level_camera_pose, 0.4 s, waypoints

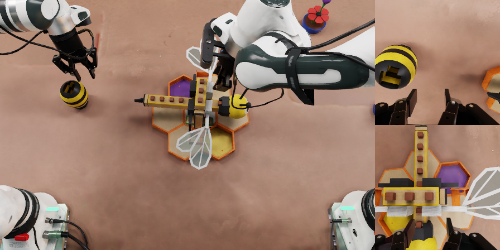R 78 818 459, -26 97 1, 8 1 100, 52. L -349 873 507, 14 93 -34, 99 -10 14, 46. Camera 1042, -1 93 36, 100 2 0
R519705365474597501508501600052 L413718377514593466599490514046

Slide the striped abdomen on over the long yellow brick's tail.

L396719379498595470599498487046
